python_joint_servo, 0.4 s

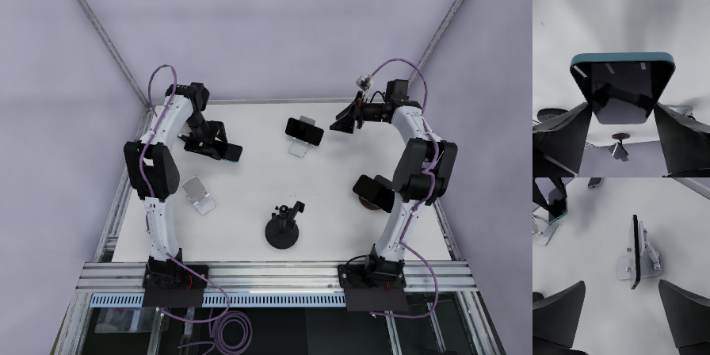R joints -9 121 101 -33 -71 -29, 487 -228 179, 35 90 -25, 83 -42 -37, 89. L joints -9 126 119 -82 7 -84, 416 188 121, 1 -11 -99, 97 -25 4, 70. Camera -127 5 847, 50 2 -87, 0 -100 -2
right.servo_j([-0.159, 2.111, 1.759, -0.580, -1.244, -0.504])
right.gripper.move(0.089)
left.servo_j([-0.154, 2.200, 2.077, -1.431, 0.114, -1.465])
left.gripper.move(0.070)

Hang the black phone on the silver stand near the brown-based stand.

right.servo_j([0.004, 1.985, 1.619, -0.390, -1.251, -0.528])
right.gripper.move(0.090)
left.servo_j([-0.209, 2.044, 1.947, -1.325, 0.045, -1.657])
left.gripper.move(0.029)
